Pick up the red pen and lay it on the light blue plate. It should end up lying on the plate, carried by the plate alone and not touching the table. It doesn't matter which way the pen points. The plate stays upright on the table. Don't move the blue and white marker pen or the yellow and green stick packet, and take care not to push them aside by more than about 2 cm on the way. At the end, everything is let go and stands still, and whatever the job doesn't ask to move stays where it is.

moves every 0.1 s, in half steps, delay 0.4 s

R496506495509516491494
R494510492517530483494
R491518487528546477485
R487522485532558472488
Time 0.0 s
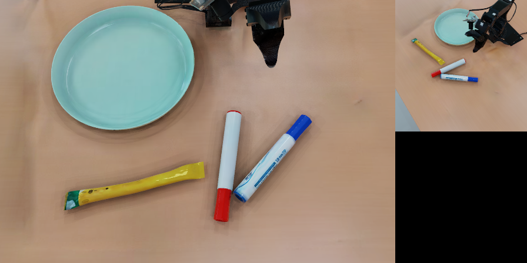C568 R517576293517576437492437423076

R487526485533562474483
R487526485531564475487
R485526483531566478484
R484526485527566480489
R484528485524568482486
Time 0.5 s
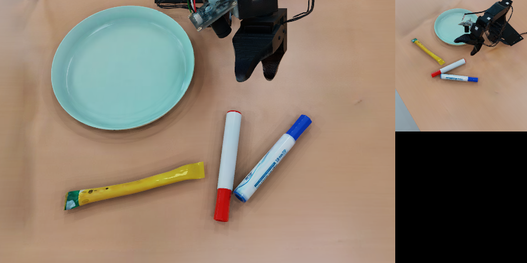C568 R514581290510586450443464426061

R484530485525568484490
R484532485523564488490
R485530486520558490493
R487528489517548493495
R490524493511538495500
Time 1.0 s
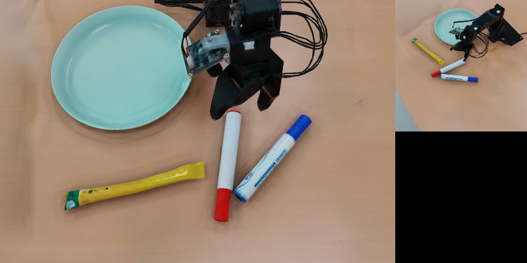C568 R510588286502595470404494474041

R495512496506520498500
hold
hold
hold
hold
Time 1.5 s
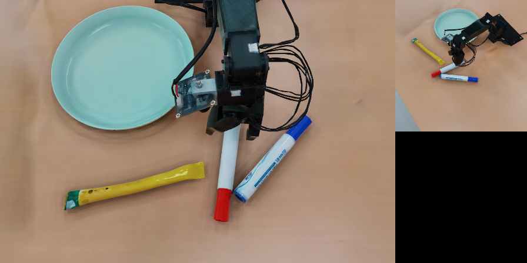C568 R508594284499598482401501513034

R499514498503500500500
R499528498507500500500
R499536498
R500538500
R500528503
R498516501503500500500
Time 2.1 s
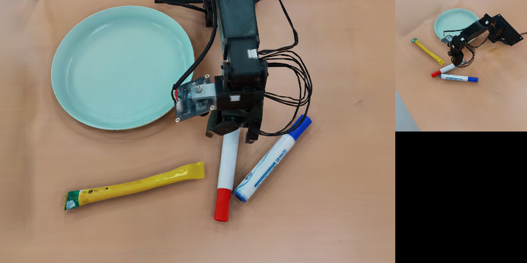C568 R507596284499598483401501514034

R500506500500500500473
R500504500500500500473
R500502500500500500479
R500500500500498500491
R500500500500498500491
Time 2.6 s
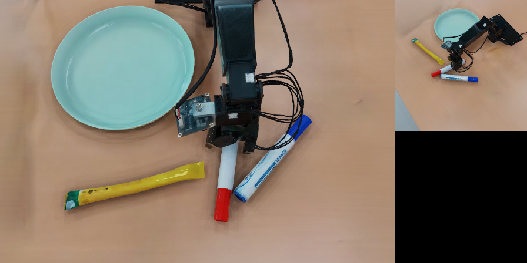C568 R507602283498599485401501515029

R500500500500500500491
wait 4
R500488500
R500474500
R497464500499502498490
R494458499496506498490
R468456506490526497490
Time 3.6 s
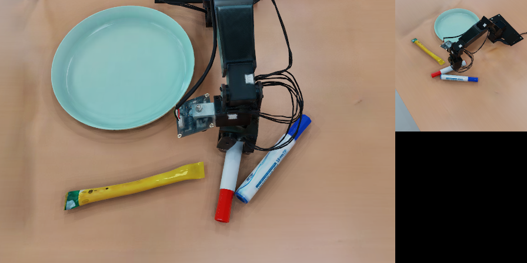C568 R507602283498599485401500515016

R446462517490546497490
R432472535495560496490
R429480545495564496490
R435488553493568498490
R442492557492568499490
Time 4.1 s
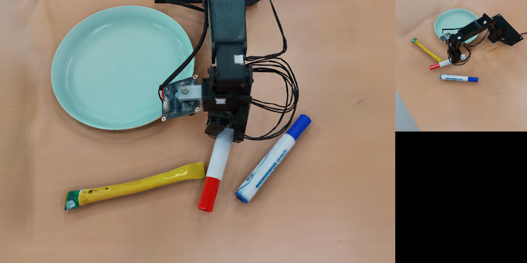C568 R503595286497599489404501528016

R454498559494564499490
R463502554493558500490
R475506543496546501490
R482506536496538501490
R491502519497518502490
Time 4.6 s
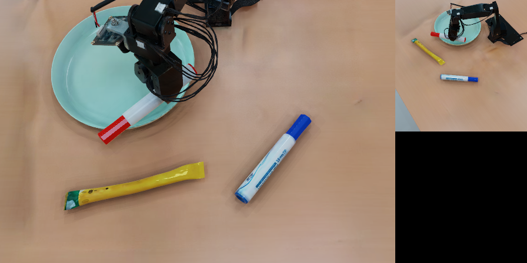C568 R485593301494599490442504581016

R498498504495504504490
R498496497495500504490
R499496498
R499496498
R498496497
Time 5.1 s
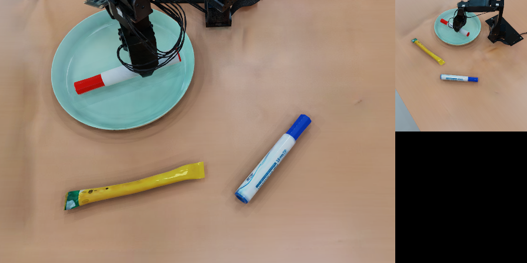C568 R481595308493599492465505593016

R499496498
R499496498
R499496498
R499496498
R498496497
R499496498
hold
R499510498
R499524498
R503532500
R503536500503500498490
R503528500
R502518503
R500508500
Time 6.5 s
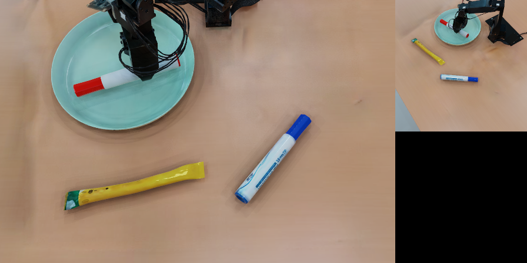C568 R481598308489599488465507593016

R503504500
hold
hold
R500502500502500499515
R500502500502500499515
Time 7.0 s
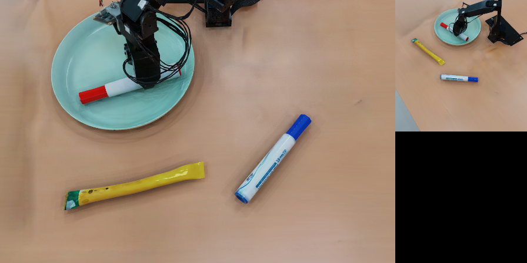C568 R481601308489599489465507594016

R503502500502500499513
R503502500502500499506
hold
hold
hold
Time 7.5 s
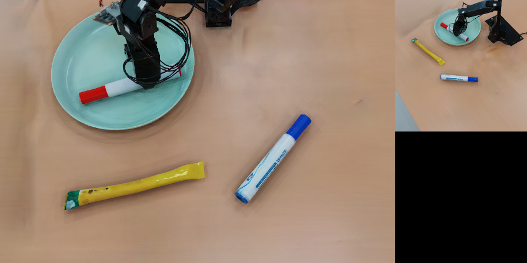C568 R481601308489599489465507594026

hold
R502488499500498500500
R503472498
R500444497492496506500
R498422494485496513500
R497426492480496517500
R497440492480496520500
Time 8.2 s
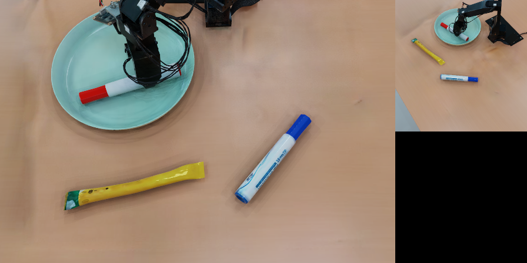C568 R481600308492599491466505594030

R499468496488498511500
R500490500495498504500
R503498500
hold
hold
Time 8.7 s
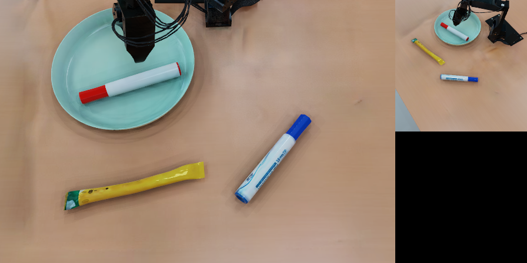C568 R480585307481596479464513592030

hold
hold
hold
hold
hold
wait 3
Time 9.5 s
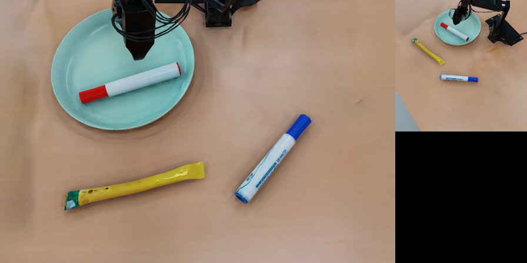C568 R481585307481596478463513592030

hold
hold
hold
hold
hold
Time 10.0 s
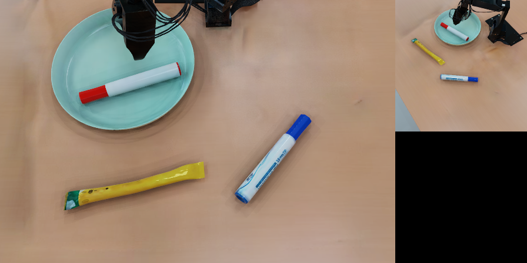C568 R481585307481596478463513592030

done
